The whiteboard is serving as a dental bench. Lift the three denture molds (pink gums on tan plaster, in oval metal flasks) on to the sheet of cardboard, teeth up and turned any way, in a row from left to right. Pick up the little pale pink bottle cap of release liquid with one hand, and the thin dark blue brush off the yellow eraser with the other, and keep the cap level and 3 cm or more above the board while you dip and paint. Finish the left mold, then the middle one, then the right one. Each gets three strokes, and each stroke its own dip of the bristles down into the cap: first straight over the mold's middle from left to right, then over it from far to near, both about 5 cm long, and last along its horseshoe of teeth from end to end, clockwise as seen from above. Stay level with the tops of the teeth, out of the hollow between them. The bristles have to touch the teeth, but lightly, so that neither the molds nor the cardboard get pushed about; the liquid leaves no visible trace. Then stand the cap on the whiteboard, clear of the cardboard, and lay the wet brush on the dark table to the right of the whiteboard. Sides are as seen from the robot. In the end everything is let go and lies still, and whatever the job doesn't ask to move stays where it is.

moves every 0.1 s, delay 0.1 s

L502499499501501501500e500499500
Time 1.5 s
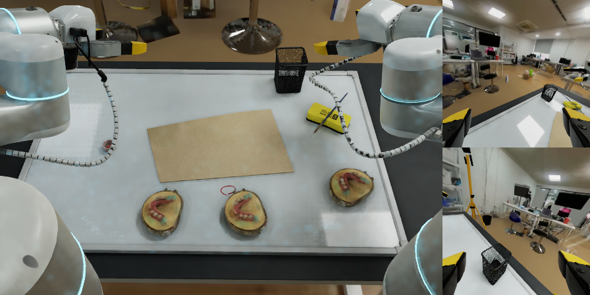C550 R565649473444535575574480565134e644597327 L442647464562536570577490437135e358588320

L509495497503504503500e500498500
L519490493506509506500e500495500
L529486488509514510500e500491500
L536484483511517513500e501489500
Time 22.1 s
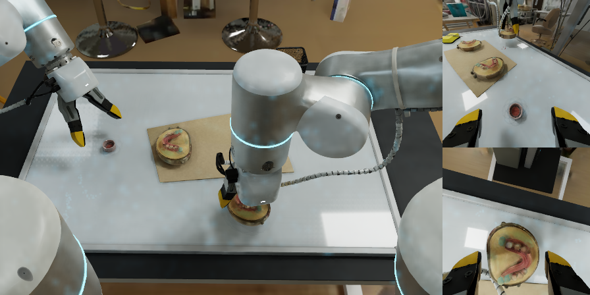C550 R510691371500600500402500479090e624564351 L426691422550577459436500423100e365586335

R498498500
R498498500
R498499500
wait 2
R498501506500502500490e497501503
R496504524500509500490e491504512
R491509549500519499490e481509523
R486512570501526499490e471514532
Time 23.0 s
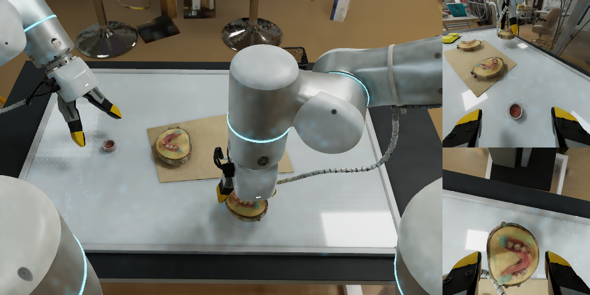C550 R509691376500600499401500488090e621565354 L426691422550577459436500423100e365586335

R480512582501530499490e463516537
R476510584501531499490e458517537
R472508581502530500490e456517535
R471505570502527501490e459516530
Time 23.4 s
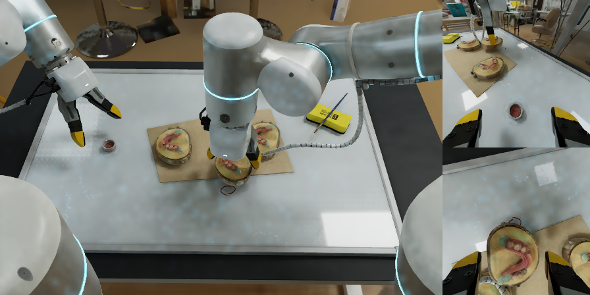C550 R503695405501600499405501532090e609571366 L426691422550577459436500423100e365586335

R476504554501522501490e465513523
R484502535500513500490e476508514
R493501517500505500490e489504507
R497500506
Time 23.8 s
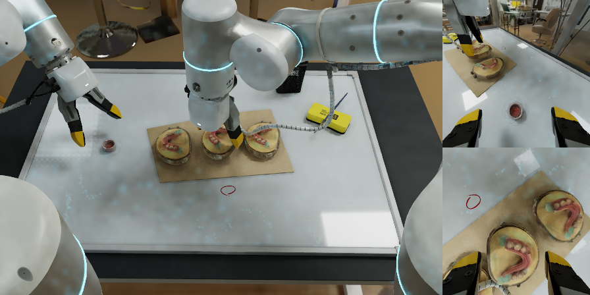C550 R495696422500600499416500555090e598575374 L426691422550577459436500423100e365586335

hold
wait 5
R500503499e499500501
R500509498500498500490e497502502
R500512497e497502502
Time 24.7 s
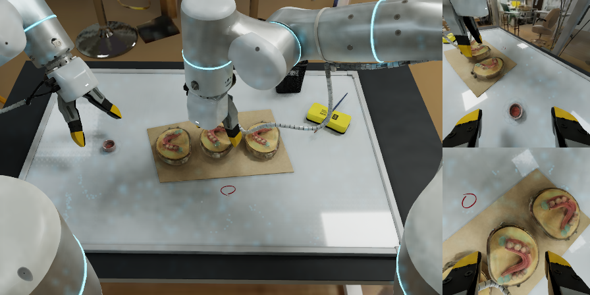C550 R494697423499600500417500555090e597575374 L426691422550577459436500423100e365586335

R501508497e498502501
R501503499
hold
hold
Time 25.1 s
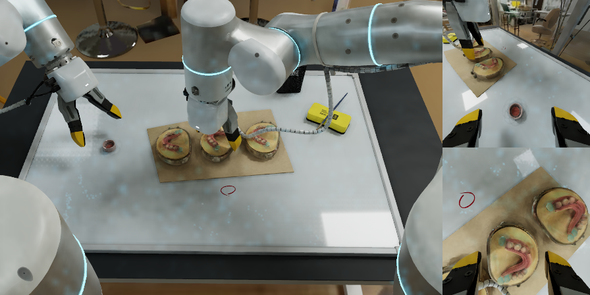C550 R494699422500600499416500554090e596576375 L426691422550577459436500423101e365586335

hold
R501500500500499500514
R501500500500499500512
R501500500500500500510
hold
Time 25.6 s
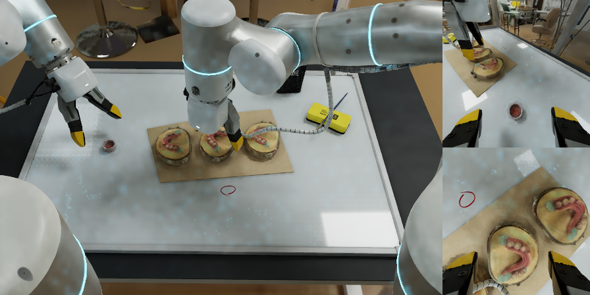C550 R494699422500600499416500554100e596576375 L426691422550577459436500423101e365586335

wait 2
R500493500
R500486500
R498473501
R498463501
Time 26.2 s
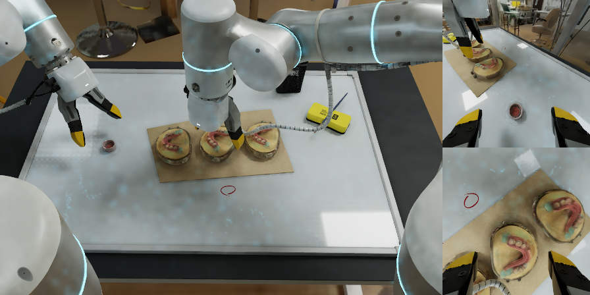C550 R495696422500600499416501554100e598575374 L426691422550577459436500423101e365586335

R496467502
R496475502
R498488500
R499495500
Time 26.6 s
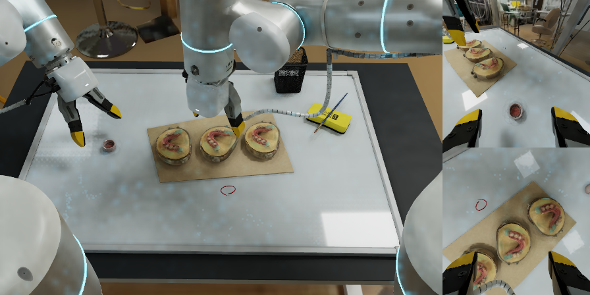C550 R495686423500600499416500554100e601573372 L426691422550577459436500423101e365586335

hold
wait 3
R501497506e501501500
R506487526502500500500e505506499
R515472555504500501500e510512497
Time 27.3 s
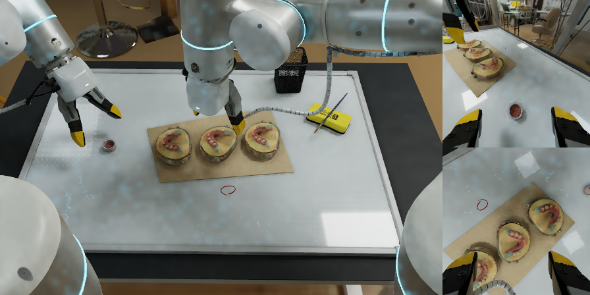C550 R495685424500600499415501553100e602574372 L426691422550577459436500423101e365586335

R529458580505501502500e516518495
R548450595504504503500e520524493
R569449597501507505500e521531491
R589457589497508506500e521536490
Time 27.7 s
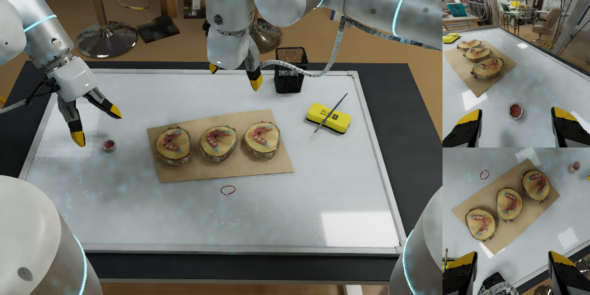C550 R509670451500600503413498550100e607582370 L426691422550577459436500423101e365586335

R606472572492509509500e520540489
R612492548487509512500e517543489
R610513522483509515500e513545488
R596531499480507519500e509545489
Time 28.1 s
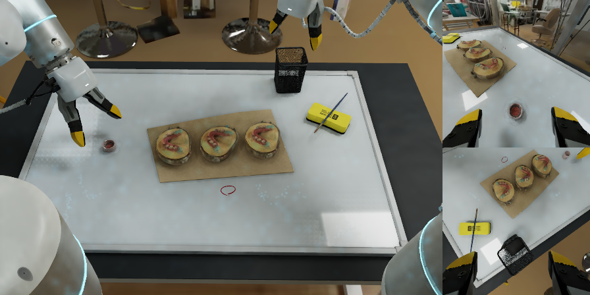C550 R547663473489599489416496554100e614598366 L426691422550577459436500423101e365586335

R577542480479505522500e505543489
R556546469480504523500e502539490
R536542466484503522500e500533491
R520533471488502517500e500524493
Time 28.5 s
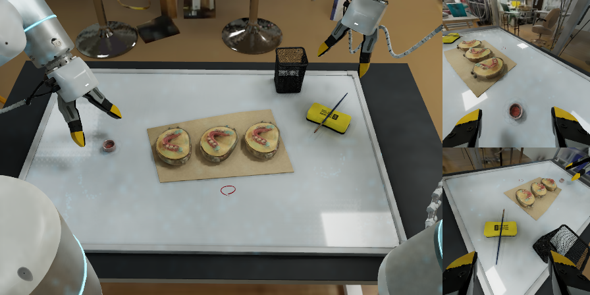C550 R574679463461585464419488557100e616614362 L426691422550577459436500423101e365586335

R511520481492501511500e499514496
R503507493497501505500e499505499
hold
hold
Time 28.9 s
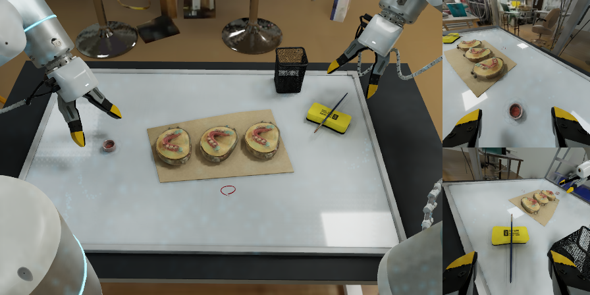C550 R578685456450575457422482560100e616620360 L426691422550577459436500423101e365586335

hold
hold
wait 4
R500503501500500500460 L500501499500500500460
R500505501500500500460 L501502499500500500460
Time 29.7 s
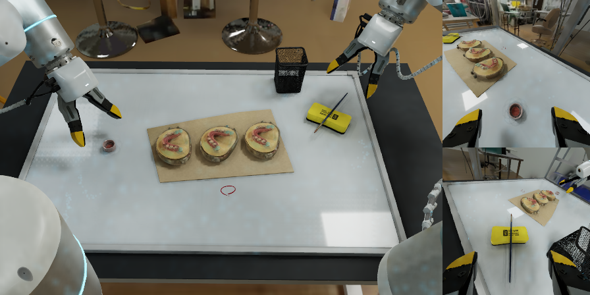C550 R578686457450575457422482560094e616620360 L426691422550577459436500423094e365586335

R500508500500500500460 L502505499500500500467
R500510500500500500460 L502507498499500500486
R500509499500500500469 L502506498499500500495
R500509499499500500485 L501506499
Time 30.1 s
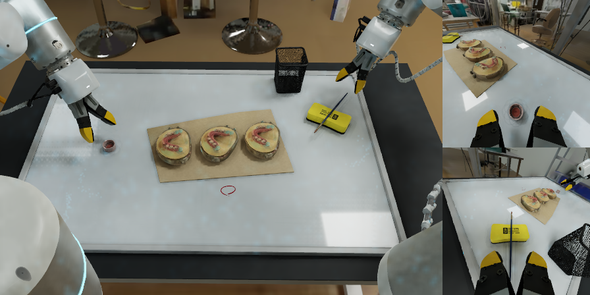C550 R578688457450576457422482560033e615621360 L426692422550576459436501423055e365587335

R500509500 L501506499
R499509500 L500507499
R499506500 L500506499
R500505500 L500505500
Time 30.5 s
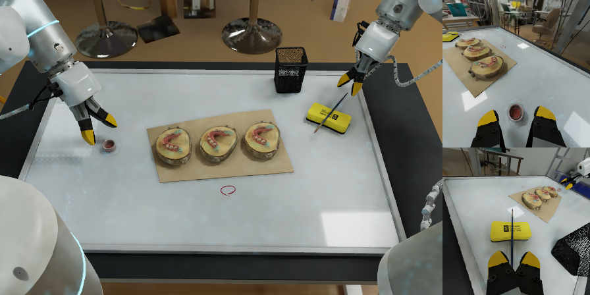C550 R578691457451575457422483560025e615621361 L427694421550576459437500423055e365588335

R500506500 L500505500
R499506500 L500505500
R499506500 L500505500
R499505500 L499505500
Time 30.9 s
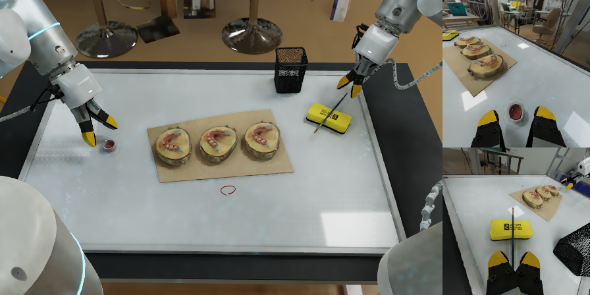C550 R578693457451575457422483560025e614622361 L427696421550576459437500423055e366589335

R499503500 L499504500
R499503500 L499503500
R499504500 L500503501
R499505500 L500504501
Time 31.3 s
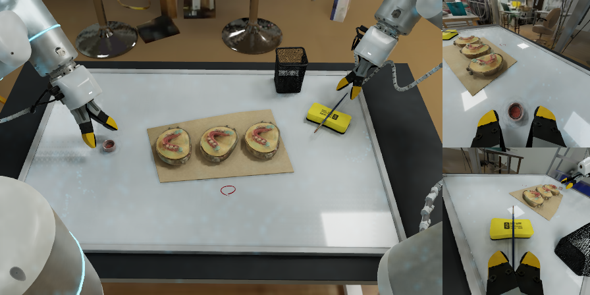C550 R578695457451575457422483560025e614622361 L427697421550576459437500423055e366589335

R500505500 L500504500
R500505500 L500503500
R499505500 L500503500
R499503500 L500502500
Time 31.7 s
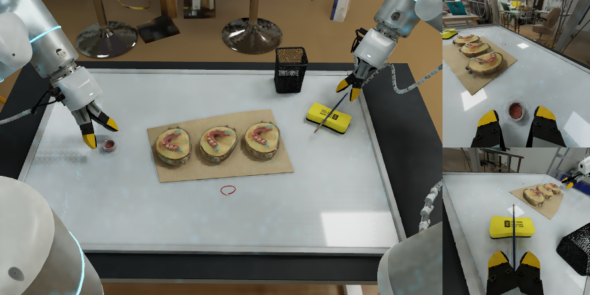C550 R578696457451575457422483560025e614623361 L427698421550576459437500423055e366590336

R499503500 L500503500
R499504500 L500503500
R499504500 L500502500
R499502500
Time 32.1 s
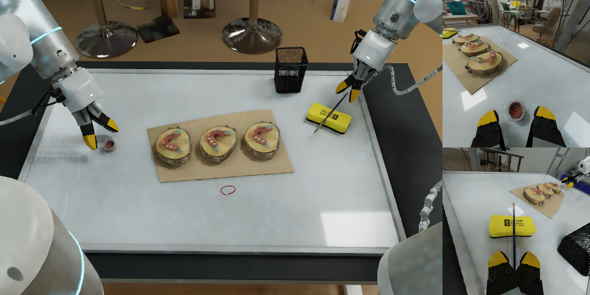C550 R578698457451575457422483560025e614623361 L427698421550576459437500423055e366590336

hold
hold
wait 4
R500500500500501500476 L500500500500500500460
R500500500500501500476 L500500500500500500460
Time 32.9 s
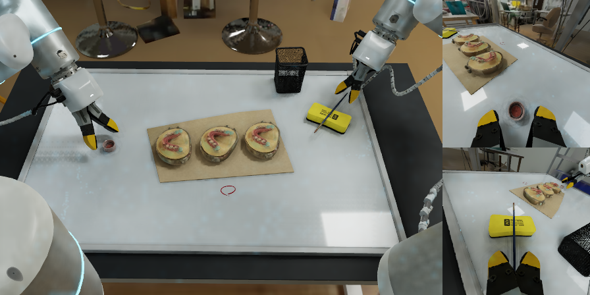C550 R578698457450575457422483560018e613623361 L427699422550576459437500423048e366590336

R500500500501500500489 L500500500500500500460
L500500500500500500470
L500500500500500500470
L500500500500500500470
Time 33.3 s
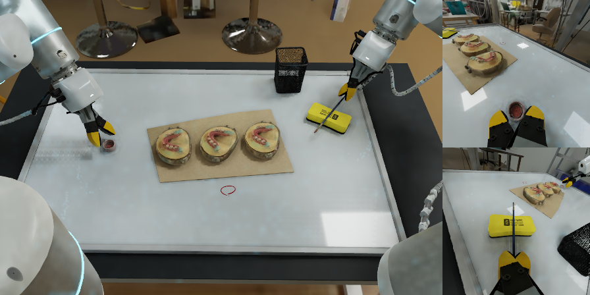C550 R578698457450576457422483560003e614624360 L427699422550576459437500423031e366590336

R500495500 L500495500
R500490500 L500490500
R501479500 L500479500
R501472501 L500471500
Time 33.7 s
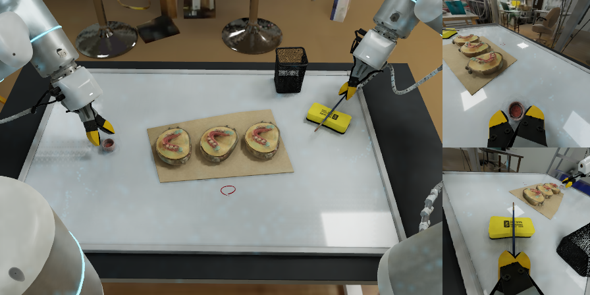C550 R578696457450575457422483560003e614623360 L427697421550577459436500423031e366589336

R500476502 L500474501
R500483502 L501481501
R500491501 L501491499
R500496501 L501495499
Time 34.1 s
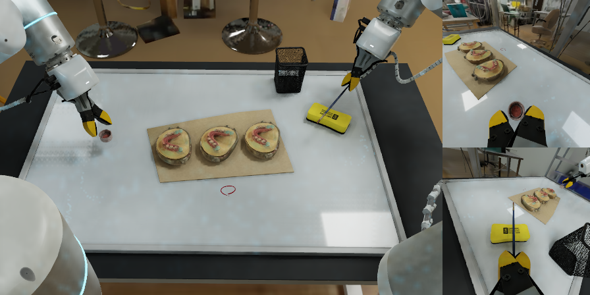C550 R578688457450576457422483560003e615621360 L427689422550577459436500423031e365585335

L500498499
L500498499
L500498499
L500498499
L500498500
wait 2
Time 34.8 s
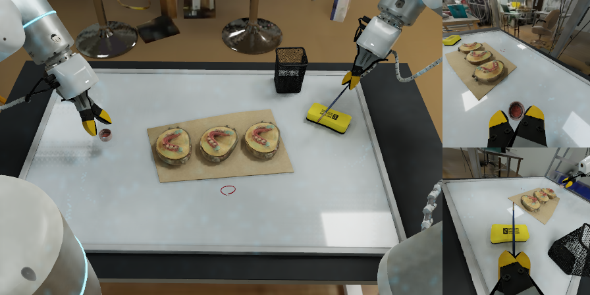C550 R578688457450576457422483560003e615620360 L427688422550576459436500423031e365584334

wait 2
R500499501e499498501
R499496502499501499498e499496502
R498492505499502496498e498494503
R495486508500503494498e498492504
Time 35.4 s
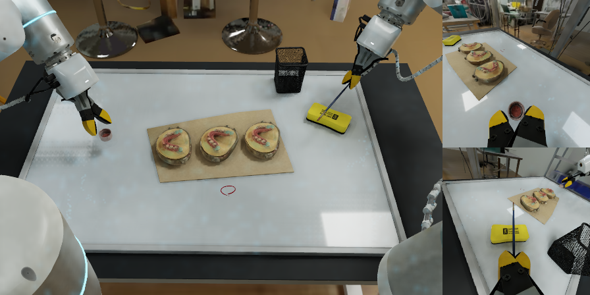C550 R578687457451576457423484561003e615619361 L427688422550576459436500423031e365584334

R492481511501504493498e498489505
R490477513501504492498e498487506
R488476513501505490498e496485508
R484472514502506489498e495483508
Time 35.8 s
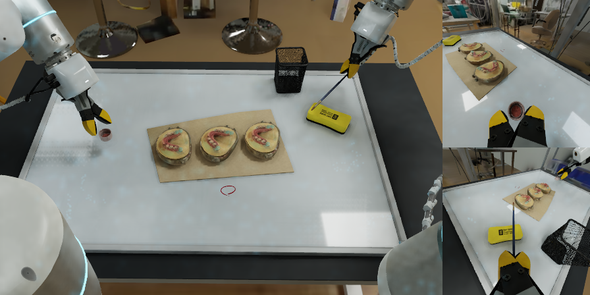C550 R576680461456581460427493568003e614615363 L427688422550576459436500423031e365584334

R480469513502506488498e494481509
R477469512502507487498e492480511
R472467512502508487498e490479511
R468467509502508486498e489478512
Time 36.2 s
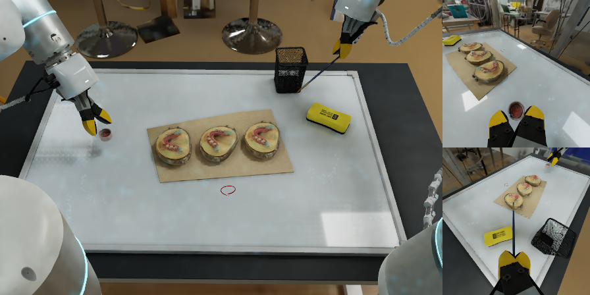C550 R569668466466588466436505577003e612608366 L427688422550576459436500423031e365584334

R463467508503509486498e487477512
R458468505504509487498e487477511
R456470501504509487498e486478511
R454474497504509487498e484479511
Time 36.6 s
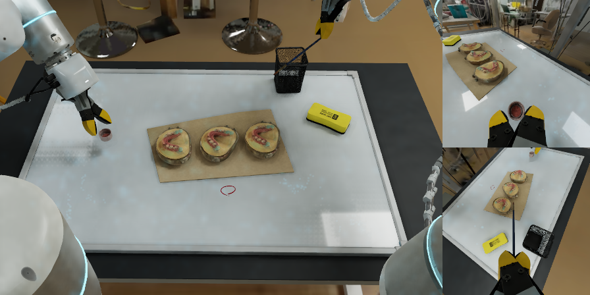C550 R556655469479594473453514587003e608599370 L427688422550576459436500423031e365584334

R450477494504509488498e482479511
R447481490505510488498e481480511
R446485486505510488498e480481510
R446489482504509489498e479482510
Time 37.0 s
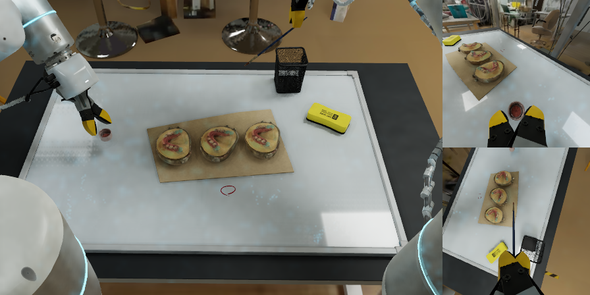C550 R538646466492598481473516595003e601591374 L427688422550576459436500423031e365584334

R445494478504509490498e478483509
R446498475505509491498e479485508
R449502472505508492498e479487508
R451506469504508492498e478489507
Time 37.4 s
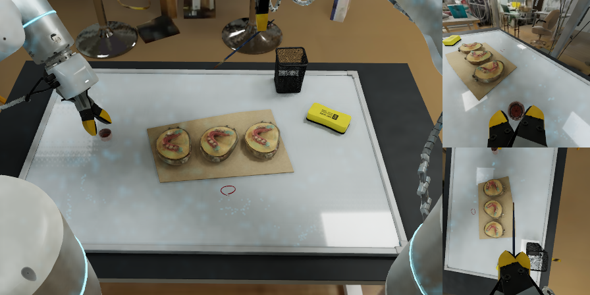C550 R518643458502599488493513599003e593584378 L427688422550576459436500423031e365584334

R454510468503508492498e477490507
R456513467503508493498e478491507
R460514466503507494498e480493506
R465515466503506494498e482494505
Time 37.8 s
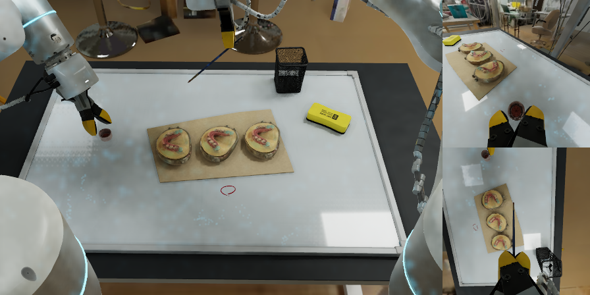C550 R500647446510599491510508599003e585580381 L427688422550576459436500423031e365584334

R469516467503506495498e483495504
R472517468502505496498e484496504
R477516470502505496498e485497503
R482515474502504496498e486498503
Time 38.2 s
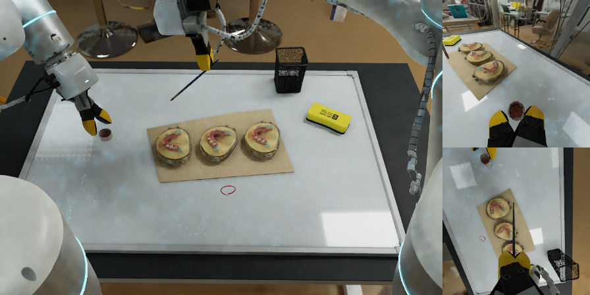C550 R488653433516599494522503598003e579578382 L427688422550576459436500423031e365584334

R484513477501503497498e488499503
R488511481501503498498e490499502
R492509486e493500501
R496506492500500499498e495500501
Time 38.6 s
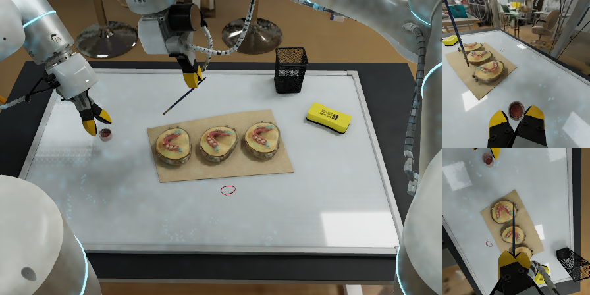C550 R483657425519598495527500596003e575578383 L427688422550576459436500423031e365584334

R498503497e496500501
R499502499
hold
hold
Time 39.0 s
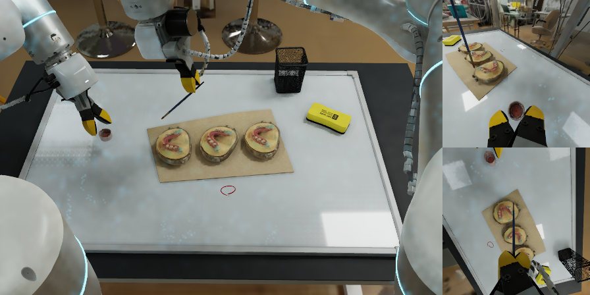C550 R482658424520598495527500596003e575578383 L427688422550576459436500423031e366584336

hold
L517500509e506500511
L555500527e522500535
L589501537e538500555
L586502528500504500490e538500550
L549503511500504501490e523500528
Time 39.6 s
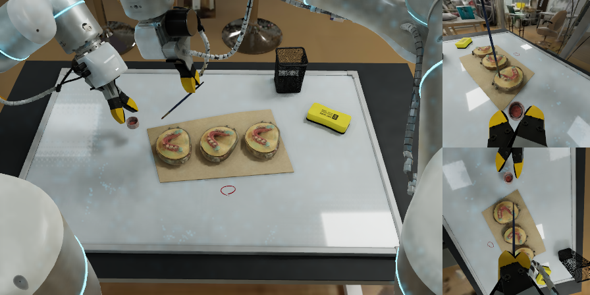C550 R482658424520598494527500596003e574578383 L447687432551576461438501421031e372584345

L513504502
L497503501
L496502500
L497502500
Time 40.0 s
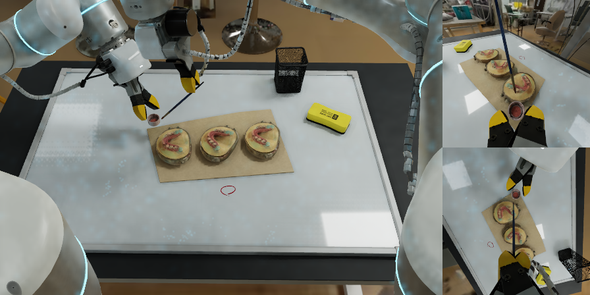C550 R482658424520598494527500596003e574578383 L455687433550576459436500423031e378584351

L498502500
L499502500
hold
hold
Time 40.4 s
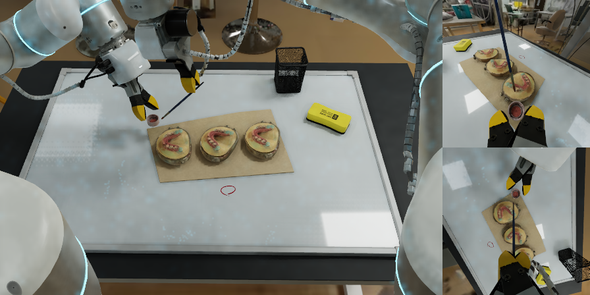C550 R482658424520598494527500596003e574578383 L455688433550577459437500423031e378584351

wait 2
R495501502500502500498
R489503504500504500498
R488502504500503500498
R488501503500503500498
R488501503500503500498
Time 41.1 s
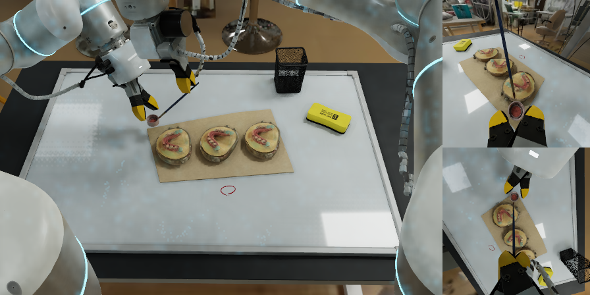C550 R479659425520598494531500595003e571578384 L455688433550577459437500423031e378584351

R489506504500502500498
R490509503500502500498
R494511502
R496512501
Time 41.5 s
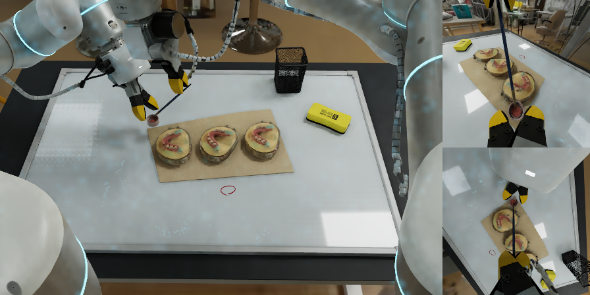C550 R475662426519598493535500594003e567579385 L455688433550577459437500423031e377584351

R499508500
R500504500
R502493500
R503484499
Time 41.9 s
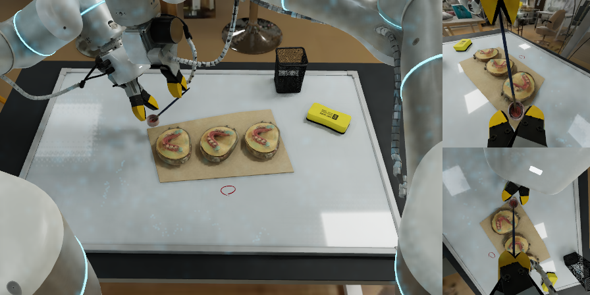C550 R474664426520598493535500594003e566579385 L455688433550577459437500423031e377584351

R509480494500493501498
R514479488500487501498
R514492487501488500498
R508504490501491501498
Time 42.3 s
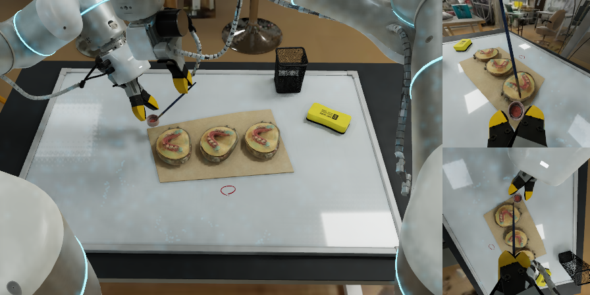C550 R478658423520598494525500597003e570578384 L455688433550577459437500423031e377584351

R507510493500494500498
R509511493500494499498
R508510494500494500498
R507511492500494500498
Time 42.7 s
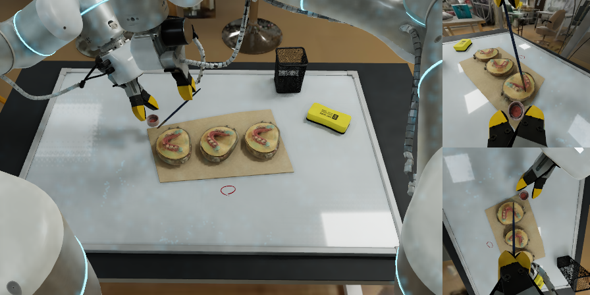C550 R480661420520598497515500599003e574578383 L455688433550577459437500423031e377584351

R507511493500494499498
R507510495500496499498
R506509498
R509508500
